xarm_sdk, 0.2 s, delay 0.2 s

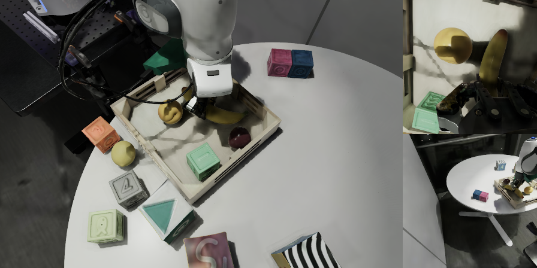R 545 2 29, 1 0 -100, -8 100 0, 33. Camera 764 -264 571, -30 34 -89, 75 66 0
arm.set_servo_cartesian([545.0, 2.0, 29.0, -179.8, 0.5, -175.3])
arm.set_gripper_position(320)

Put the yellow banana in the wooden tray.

arm.set_servo_cartesian([545.6, 2.0, 28.1, -179.8, 0.5, -175.2])
arm.set_gripper_position(74)
